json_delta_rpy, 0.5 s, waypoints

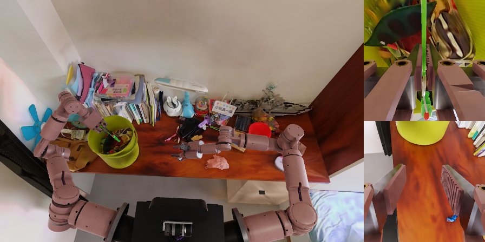R 366 48 233, 21 70 -68, 98 -19 10, 41. L 456 432 264, 3 -25 -97, 80 -58 18, 4. Camera -101 -16 1301, 53 3 -85, 5 -100 0

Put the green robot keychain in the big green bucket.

{"right": {"position": {"x": 0.0, "y": 0.1, "z": -0.1}, "grip": 0.51}, "left": {"position": {"x": 5.5, "y": 5.6, "z": -51.9}, "rotation": {"roll": 1.0, "pitch": 1.2, "yaw": 1.0}, "grip": 0.00}}
